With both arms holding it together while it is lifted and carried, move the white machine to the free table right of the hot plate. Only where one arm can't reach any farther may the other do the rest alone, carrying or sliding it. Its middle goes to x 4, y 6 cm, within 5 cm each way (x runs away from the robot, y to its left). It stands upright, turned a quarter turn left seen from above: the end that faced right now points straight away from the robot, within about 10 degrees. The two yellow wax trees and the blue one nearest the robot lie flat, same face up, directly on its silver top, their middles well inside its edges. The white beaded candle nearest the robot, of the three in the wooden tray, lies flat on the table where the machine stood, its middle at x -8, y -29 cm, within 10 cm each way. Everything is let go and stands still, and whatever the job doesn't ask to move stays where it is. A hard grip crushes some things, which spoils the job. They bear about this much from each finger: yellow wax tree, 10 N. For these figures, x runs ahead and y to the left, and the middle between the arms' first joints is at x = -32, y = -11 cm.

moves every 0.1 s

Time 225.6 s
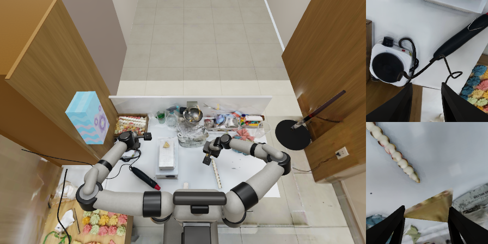C560 R540797368500600499410500543047e597696320 L428767368500600500524500403033e415683286

R462485504
R462486503
R462487503e488505514
R462488502501501500500e487507515
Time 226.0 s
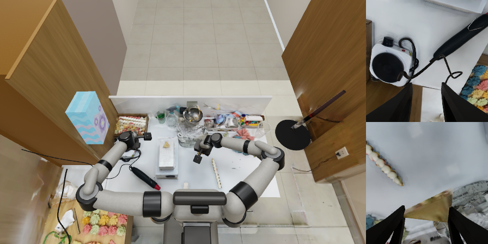C560 R526792369500600500410500544047e592696325 L428767368500600500524500403033e415683286

R461490502
R461494499
R460493501501501501500
R461495502
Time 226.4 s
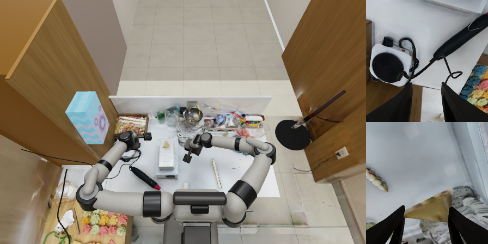C560 R512789369500600500410500545047e585699332 L428767368500600500524500403033e415683286

R462496503
R462497502500502500500
R460498502
R460498502
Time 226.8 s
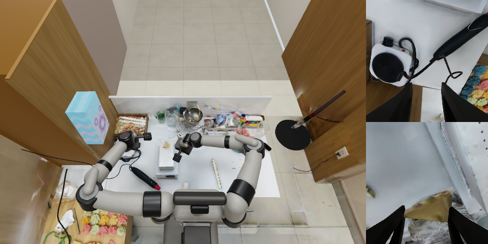C560 R500788369500600500411500546047e577702337 L428767368500600500524500403033e415683286

R460498501501501501500
R460498501501502501500
R460498501
R461499501
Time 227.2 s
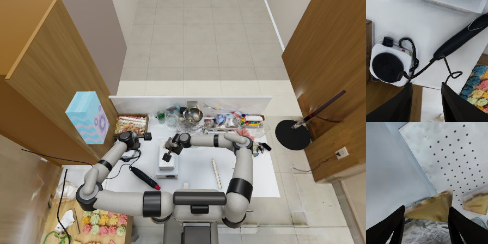C560 R485788370500600501412500547047e566705342 L428767368500600500524500403033e415683286

R465499500500502500500
R476500500
R483505501
R488509503
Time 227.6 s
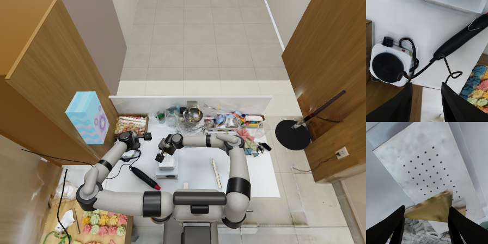C560 R475789369500600500412500548047e557709344 L428767368500600500524500403033e415683286

R491509503
R493508502
R496509502
R499509503
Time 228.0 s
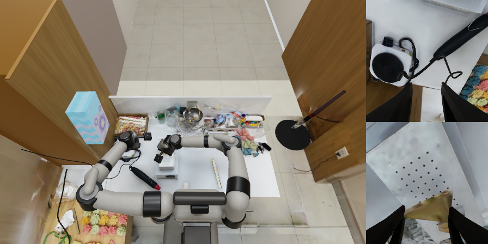C560 R474792369501600499412501548047e555711344 L428767368500600500524500403033e415683286

R498507503
R497505504
R497505503
R497506503
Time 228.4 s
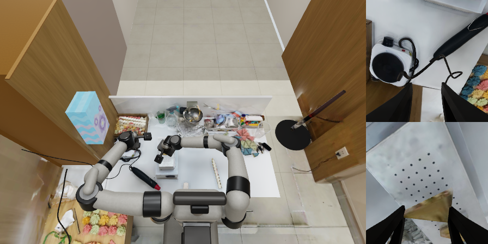C560 R474795369501600498412502548047e555712344 L428767368500600500524500403033e415683286

R497506503
R497503504
R497501504
R497500504
R497500504
R496500503
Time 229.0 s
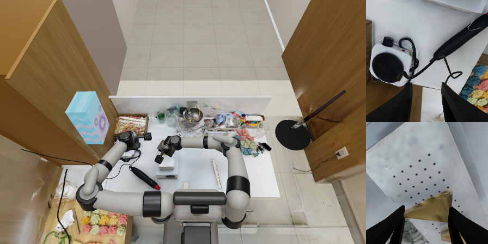C560 R474796369501600499412501548047e555713345 L428767368500600500524500403033e415683286

R496500503
R498500502
R500500502
hold
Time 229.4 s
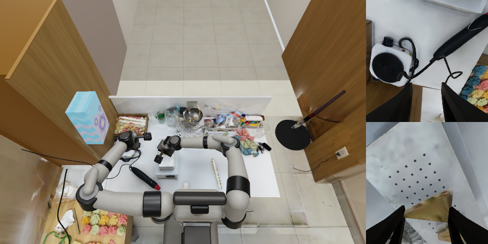C560 R473796370500600500413500549047e554713345 L428767368500600500524500403033e415683286

hold
hold
R500500501500500500509
R500501501500500500509
R500500500500500500506
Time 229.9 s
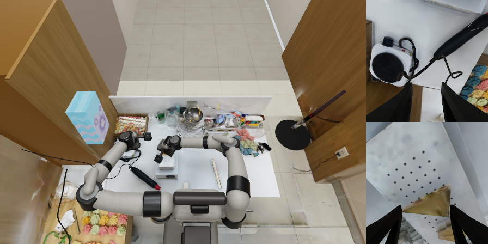C560 R473796370500600500413500549055e554713345 L428767368500600500524500403033e415683286

hold
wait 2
R500494499
R500488499
R504477499
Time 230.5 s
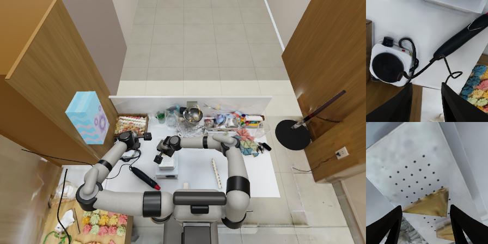C560 R472794369499600500412499548055e555712344 L428767368500600500524500403033e415683286

R509469502
R523477503500504499500
R533490502500507499500
R540500502499509499500
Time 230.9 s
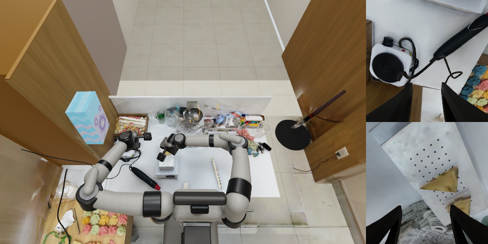C560 R480786369499600501415499552055e562706343 L428767368500600500524500403033e415683286

R541503502499509499500
R539501501500509500500
R539501501500509500500
R540501501500508500460
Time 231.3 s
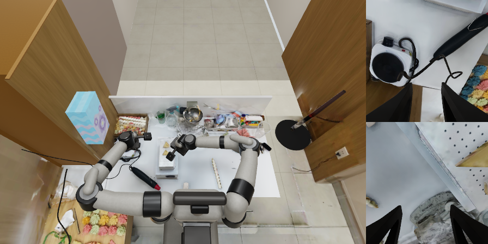C560 R495787369499600500421499561049e574703339 L428767368500600500524500403033e415683286

R540501502500508499460
R540501501500509499465
R539501501500509500485
R539503501500509500500
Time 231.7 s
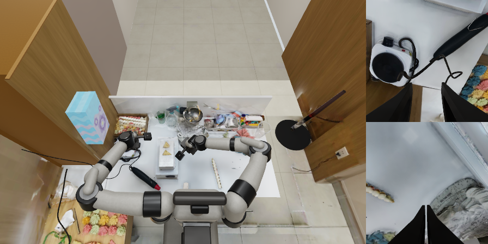C560 R510788369500600501428500569002e584701333 L428767368500600500524500403033e415683286

R539504502500508500505
R538504502500508500505
R538504502499507500505
R536506502499507500505
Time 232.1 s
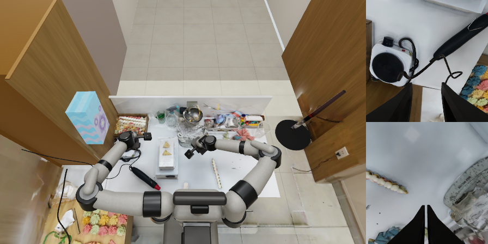C560 R525791371501600501436500577003e592699327 L428767368500600500524500403033e415683286

R536507502499507500500
R536507502499507501500
R537508502499507501500
R538509503499507500500
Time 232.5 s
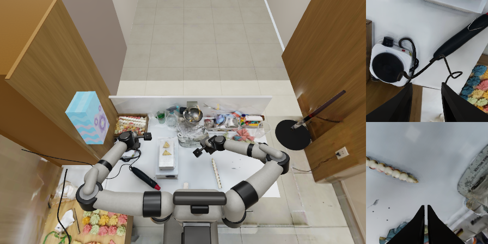C560 R539793372500600501443499582003e598698320 L428767368500600500524500403033e415683286

R538510503499507500500
R537509503500507500500
R538509503500507500500
R538509503499507500500
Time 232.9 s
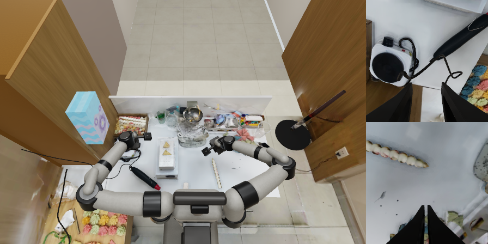C560 R553796373500600501451500587003e602697315 L428767368500600500524500403033e415683286

R538509503499507500500
R538509503500507501500
R537508503500507501500
R538508503499507500500
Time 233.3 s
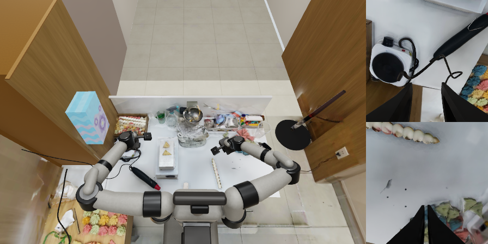C560 R566800374501600500458500591003e605698311 L428767368500600500524500403033e415683286

R536507504499507500500
R535506506500507501500
R536507505500507501500
R537508504500508501500
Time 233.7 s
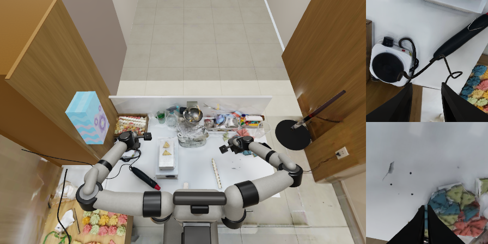C560 R582804376501600500468501595003e607699308 L428767368500600500524500403033e415683286

R536508504500508501500
R535507504500507501500
R535507504500507501500
R536507504500507501500
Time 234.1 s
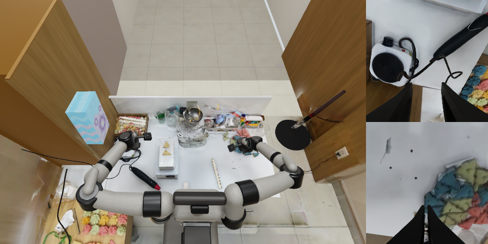C560 R596807377501600500477501597003e608701308 L428767368500600500524500403033e415683286

R536508504500507500500
R536508503500507500500
R534508503500507501500
R535507504500507501500
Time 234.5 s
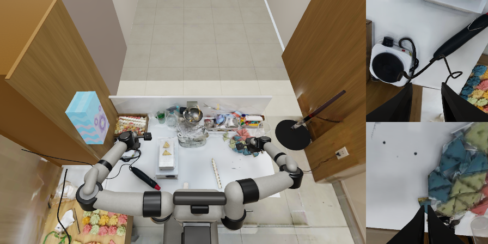C560 R611810379501600499487501599003e609704308 L428767368500600500524500403033e415683286

R535508504500507501500
R533508504500507501500e504514502
R529509503500506501500e503515503
R518508499499503501500
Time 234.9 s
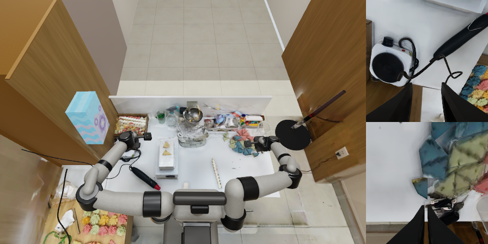C560 R624812381501600502496498600003e610709309 L428767368500600500524500403033e415683286

R515513496498502500500
R510514499499501501500
R508513501
R502513499
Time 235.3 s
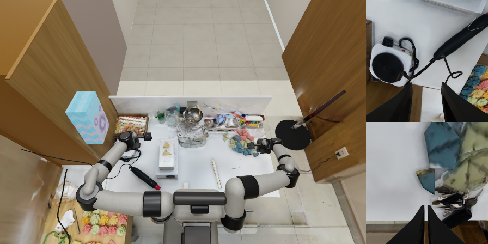C560 R629817380501600500499500600003e610712311 L428767368500600500524500403033e415683286

R499512502
R497510503
R497508502
R498506502
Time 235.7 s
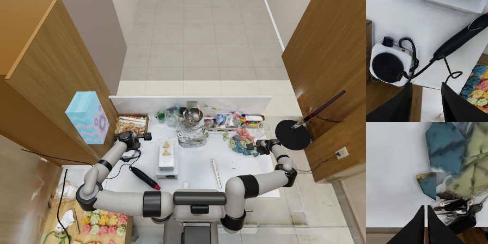C560 R629821380501600499499501600003e609715312 L428767368500600500524500403033e415683286

R499505503
R498505502
R498505502
R498505502
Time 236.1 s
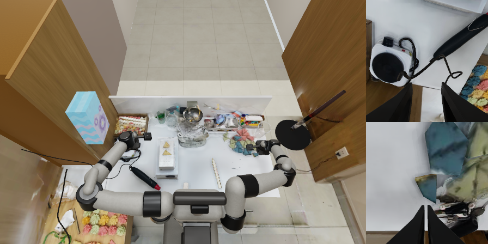C560 R629823380501600499498501600003e609717313 L428767368500600500524500403033e415683286

R499503502
R498501502
R498499502
R498499502
R499499503
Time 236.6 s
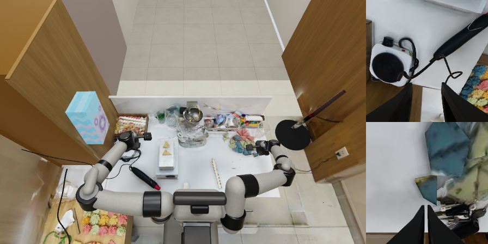C560 R629824380501600499498501600003e609717313 L428767368500600500524500403033e415683286

R499499502
hold
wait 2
R499502500
R499504500
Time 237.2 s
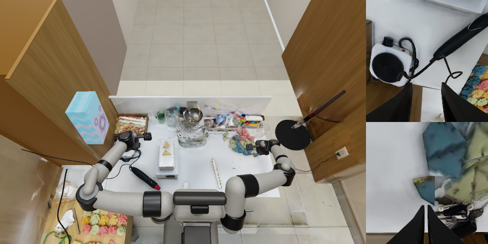C560 R628824380500600500498500600003e609717313 L428767368500600500524500403033e415683286

R499506499
R500506500
R500505501
R500504501
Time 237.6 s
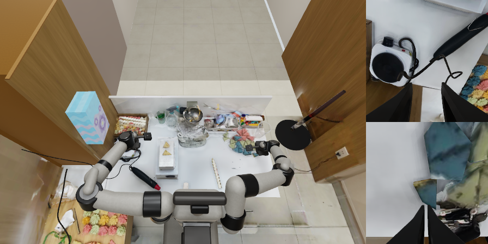C560 R628826380500600500498500600003e608719314 L428767368500600500524500403033e415683286

R499505501
R500505501
R500505501
R500505500
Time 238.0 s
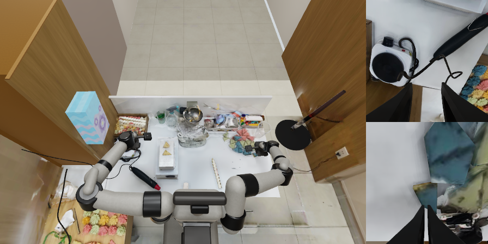C560 R628828380500600500498500600003e608720314 L428767368500600500524500403033e415683286

R500505500
R500505501
R500505501
R499505501
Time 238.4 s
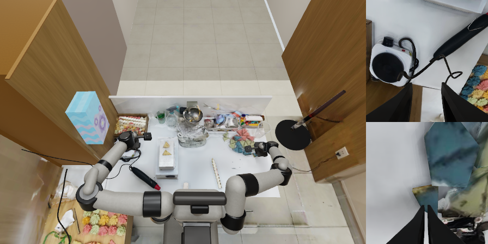C560 R628830380500600500498500600003e608722315 L428767368500600500524500403033e415683286

R499504501
R500504501
R500503501
R500503501
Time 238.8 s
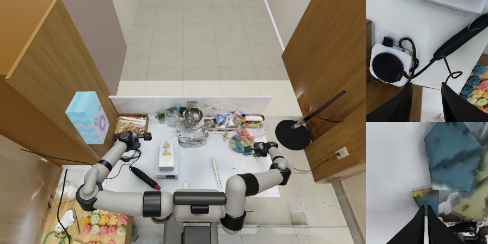C560 R628832380500600500498500600003e607723315 L428767368500600500524500403033e415683286

R500503501
R500503501
R500502501
R500502501
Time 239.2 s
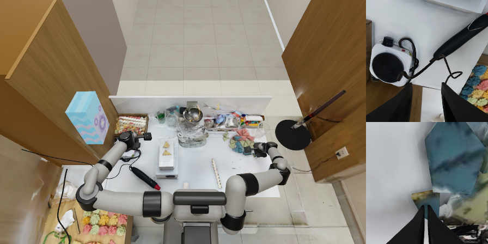C560 R628833380500600500498500600003e607724316 L428767368500600500524500403033e415683286

R501502501
R500503501
R500503501
R500503501
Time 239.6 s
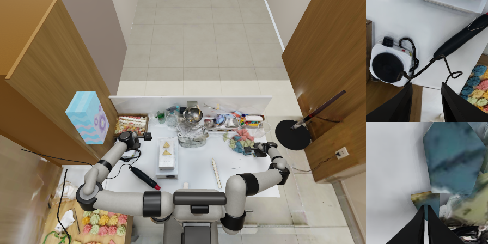C560 R628833380500600500498500600003e607724316 L428767368500600500524500403033e415683286

R500503500
R499504499
R500500500
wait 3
R500501498
R500501497
R502501493
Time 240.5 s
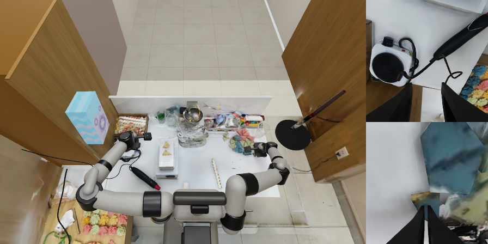C560 R628833380500600500498500600003e607724316 L428767368500600500524500403033e415683286

R503501490
R504501487
R505501484
R505501485
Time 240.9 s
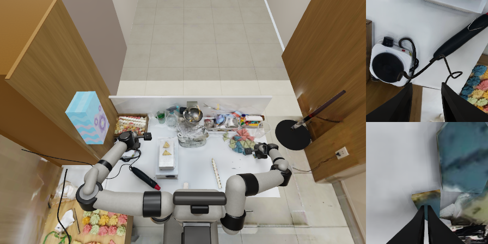C560 R629833377500600501497499600003e608723314 L428767368500600500524500403033e415683286

R505501487
R503496491
R502491494
R499483499500501499540
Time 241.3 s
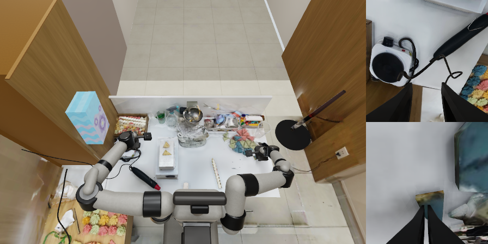C560 R628832374499600500496500600010e609721312 L428767368500600500524500403033e415683286

R497476504501501499540
R495482505501501499528
R497491502499502499508
R497498498
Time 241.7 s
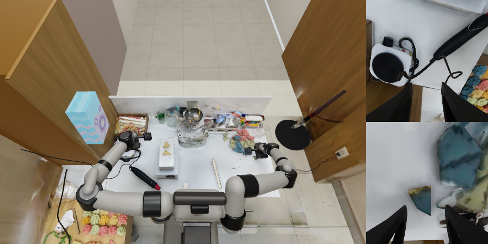C560 R626826376500600502497498600044e610717311 L428767368500600500524500403033e415683286

R498499497
R500501498
R501503498
R502505498
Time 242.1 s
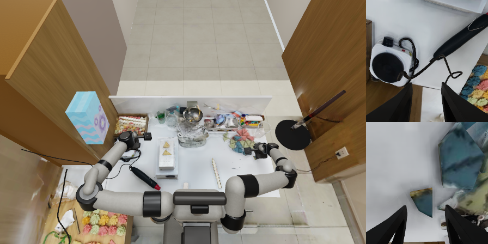C560 R626827376500600501497499600044e610717311 L428767368500600500524500403033e415683286

R502505498
R501504498
hold
R502500500
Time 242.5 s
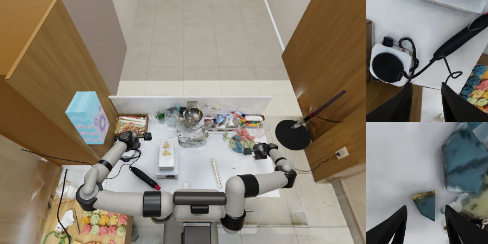C560 R626828375500600501497499600044e610717311 L428767368500600500524500403033e415683286

R502500500
R502500500
R502500500
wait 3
R501504498500498500500
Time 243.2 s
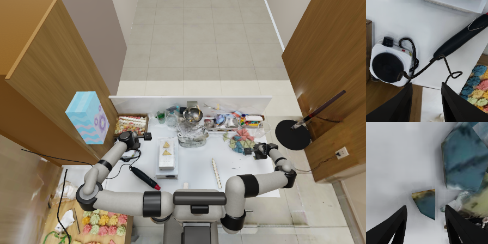C560 R626828375500600501498499600044e610717311 L428767368500600500524500403033e415683286

R501507496
R500512496
R498514499
R497512501
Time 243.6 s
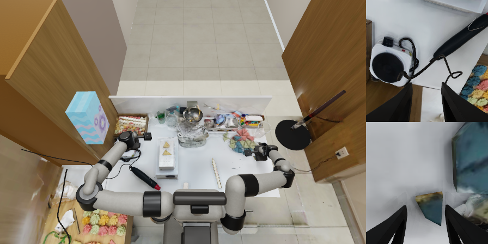C560 R627833373501600499498501600044e609720312 L428767368500600500524500403033e415683286

R496509501
R497505502
R498503502
R498502502
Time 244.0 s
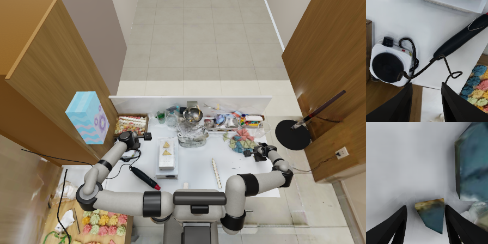C560 R627835373501600499498501600044e609722313 L428767368500600500524500403033e415683286

R498502502
R498501502501498501481
R498500502501498501481
R498500502501499501489
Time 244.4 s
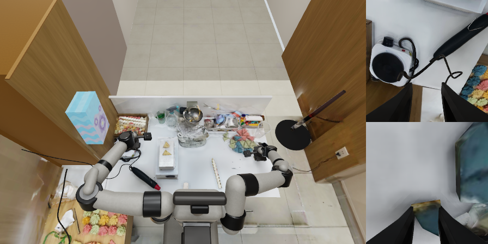C560 R627835374500600499497501600026e609722313 L428767368500600500524500403033e415683286

R498500501
hold
hold
R499498500500499500494
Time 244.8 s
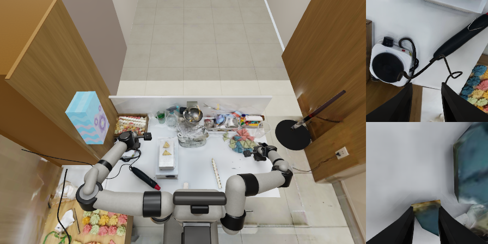C560 R627835374500600500496500600026e609722313 L428767368500600500524500403033e415683286

R499496499500499500494
R500490499500500500494
R502485498500500500504
R505476497
